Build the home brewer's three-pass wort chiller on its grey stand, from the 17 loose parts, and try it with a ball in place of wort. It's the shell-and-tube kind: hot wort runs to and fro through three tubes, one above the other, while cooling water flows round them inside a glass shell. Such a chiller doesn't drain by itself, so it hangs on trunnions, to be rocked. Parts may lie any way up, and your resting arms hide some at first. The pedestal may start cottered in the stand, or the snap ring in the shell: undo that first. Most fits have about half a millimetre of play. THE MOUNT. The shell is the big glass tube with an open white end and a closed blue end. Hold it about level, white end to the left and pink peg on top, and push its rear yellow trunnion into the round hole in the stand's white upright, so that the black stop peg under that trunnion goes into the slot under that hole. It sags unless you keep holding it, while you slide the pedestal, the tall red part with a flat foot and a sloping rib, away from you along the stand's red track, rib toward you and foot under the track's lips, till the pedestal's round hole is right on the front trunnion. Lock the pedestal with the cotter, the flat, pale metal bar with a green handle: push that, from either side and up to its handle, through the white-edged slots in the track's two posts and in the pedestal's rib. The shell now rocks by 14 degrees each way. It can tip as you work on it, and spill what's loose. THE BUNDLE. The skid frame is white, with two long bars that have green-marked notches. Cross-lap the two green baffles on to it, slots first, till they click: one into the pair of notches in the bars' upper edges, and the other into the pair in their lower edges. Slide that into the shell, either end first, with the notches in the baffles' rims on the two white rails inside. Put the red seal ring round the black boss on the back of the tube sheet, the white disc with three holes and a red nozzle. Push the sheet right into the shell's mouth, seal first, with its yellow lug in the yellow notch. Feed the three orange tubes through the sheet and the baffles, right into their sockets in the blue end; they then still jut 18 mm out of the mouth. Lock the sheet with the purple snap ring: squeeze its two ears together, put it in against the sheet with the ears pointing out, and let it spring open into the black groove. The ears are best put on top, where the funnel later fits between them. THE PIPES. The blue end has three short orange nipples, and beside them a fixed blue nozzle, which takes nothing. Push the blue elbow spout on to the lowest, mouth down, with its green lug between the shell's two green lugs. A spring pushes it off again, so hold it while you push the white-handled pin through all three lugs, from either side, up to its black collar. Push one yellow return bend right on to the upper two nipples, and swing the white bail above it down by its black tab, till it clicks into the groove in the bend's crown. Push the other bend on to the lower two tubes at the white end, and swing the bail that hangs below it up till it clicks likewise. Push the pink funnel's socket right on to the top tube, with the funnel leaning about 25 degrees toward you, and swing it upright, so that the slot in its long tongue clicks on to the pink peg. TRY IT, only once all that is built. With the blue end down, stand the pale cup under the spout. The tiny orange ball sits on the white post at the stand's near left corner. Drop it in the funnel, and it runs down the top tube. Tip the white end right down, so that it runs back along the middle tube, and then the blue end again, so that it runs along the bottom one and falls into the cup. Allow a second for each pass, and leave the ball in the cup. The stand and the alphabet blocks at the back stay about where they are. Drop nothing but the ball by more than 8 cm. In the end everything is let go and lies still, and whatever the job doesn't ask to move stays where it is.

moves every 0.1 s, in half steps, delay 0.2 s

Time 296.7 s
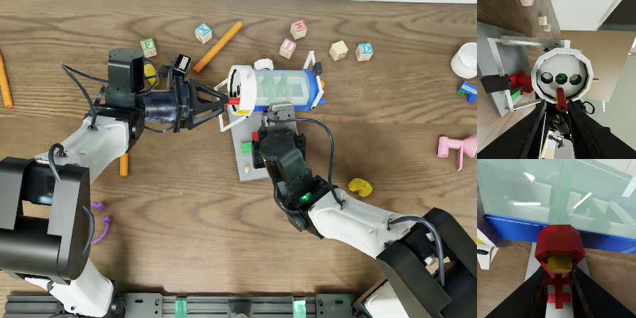C572 R521688334490550586599496514027 L502668332598518512517402511033

L444484478545474537500
L433504473548466549500
L410534462554456572500
L389554454560450588500
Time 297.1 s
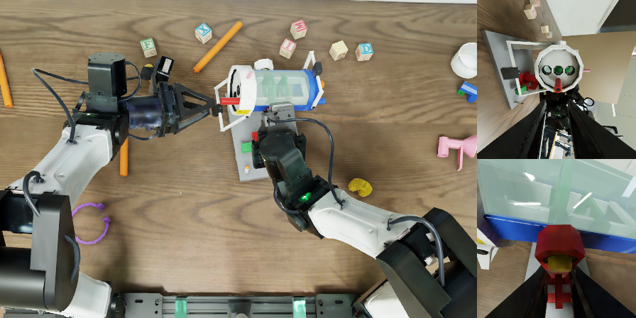C572 R521688334490550586599496514027 L495667328593528523529404502033

L374580444559450603500
L365596440556452611500
L352608439545454614500
L341608438536456615500
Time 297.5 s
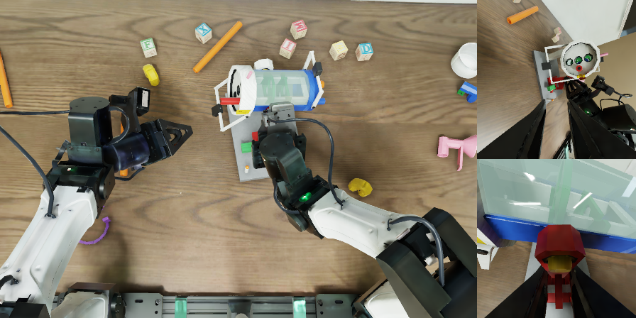C572 R521688334490550586599496514027 L482678316567553552566426489033

L335600442531458612500
L332592443526458612500
L366570479519466586500
L402548515512476563500
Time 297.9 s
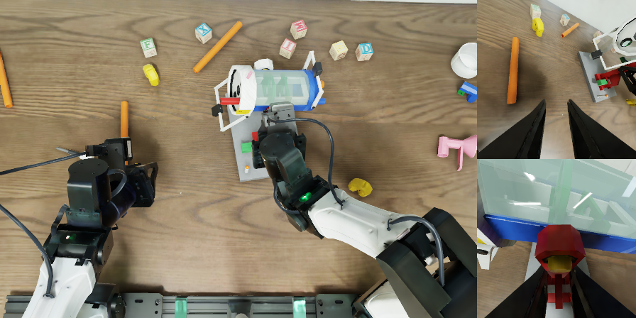C572 R521688334490550586599496514027 L462698306524566571595469496033

L438540519499484539500
L456550499488490525500
L469528492494492517500
L475512492500494513500
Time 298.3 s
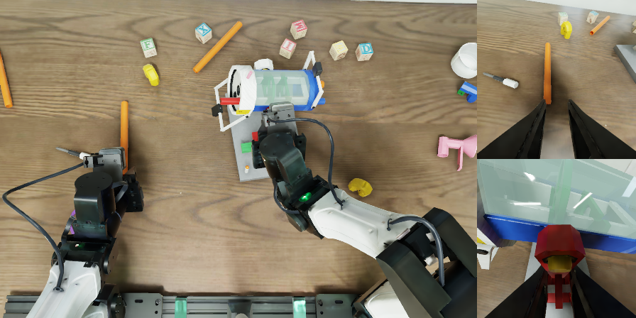C572 R521688334490550586599496514027 L452706310505568573600491502033

L478504494504494511500
L479506492502494510500
L480508491502494510500
L480508491502494510500
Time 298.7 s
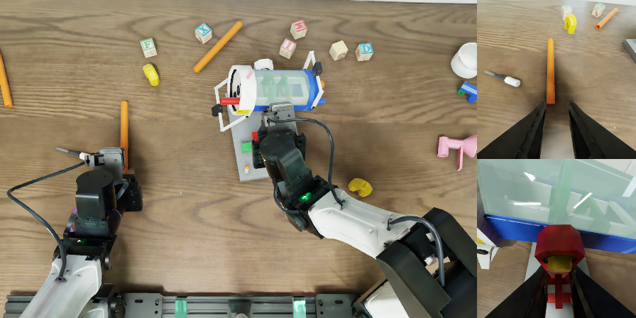C572 R521688334490550586599496514027 L452707310503568573600493502033

L484504492501496507500
L488500497502496505500
L494496499
hold
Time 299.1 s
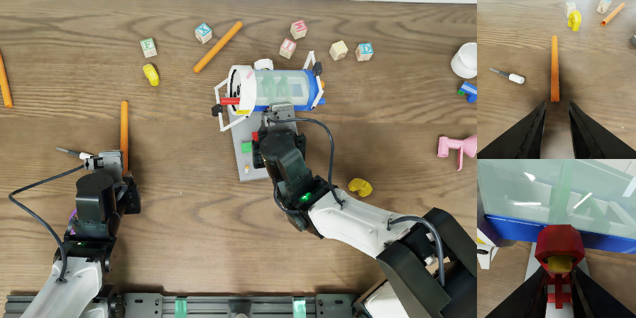C572 R521688334490550586599496514027 L449708309499568573600496504033

hold
hold
hold
hold
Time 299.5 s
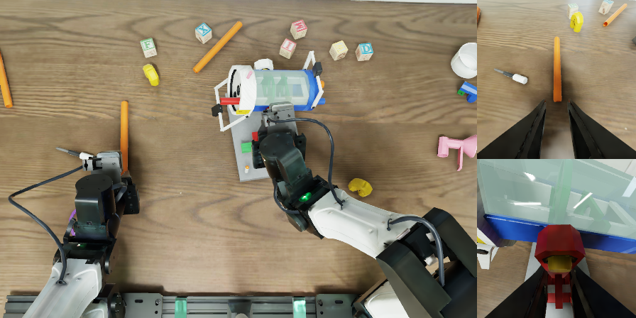C572 R521688334490550586599496514027 L449708309498568574600497505033

L500506509
L499512517
L500516533501500498500
L501512549503500499500
L502514547
L501510545
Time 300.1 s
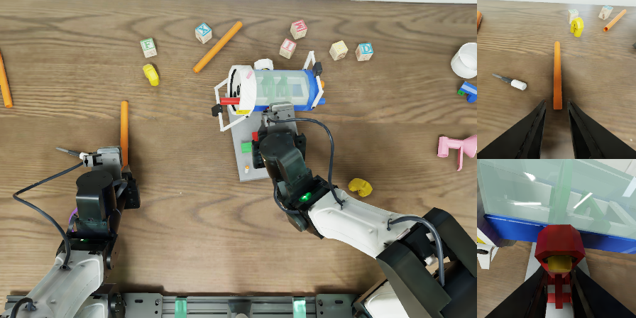C572 R521688334490550586599496514027 L448710314498565576600497505033

L500506538
L500506533
L502504534
L502504534
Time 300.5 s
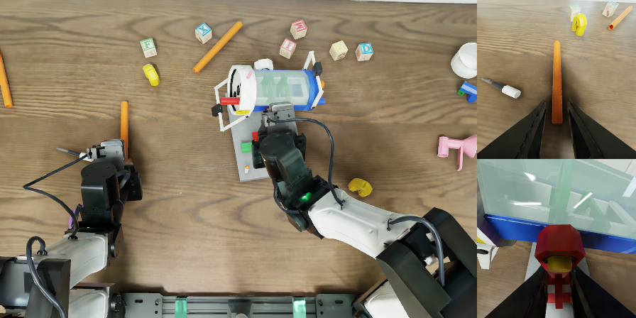C572 R521688334490550586599496514027 L448713318497566575600497506033

L502504532
L501504531
L500510513
L501516498496502498500
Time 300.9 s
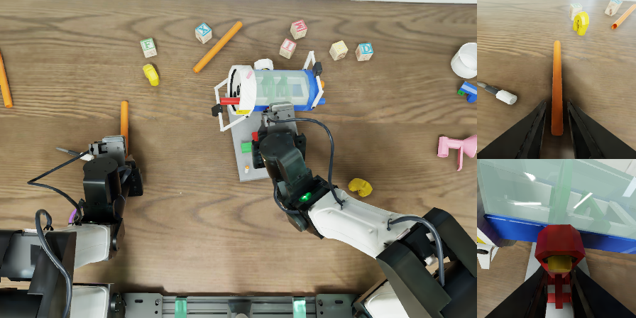C572 R521688334490550586599496514027 L448714320497566575600497506033

L503516493495502497500
L504518491492502498500
L503516493492502498500
L503514493495502497500
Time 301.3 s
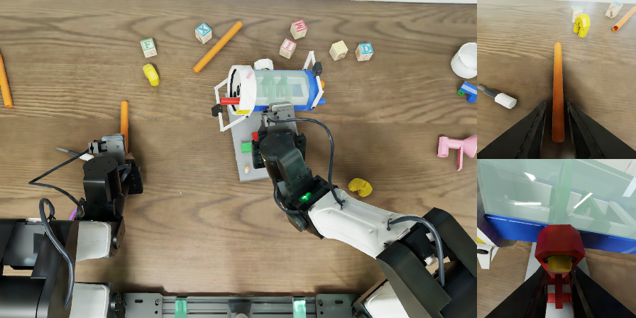C572 R521688334490550586599496514027 L448714321497564576600497506033

L505514494495502497500
L504514495495502497500
L504510497
L503504499
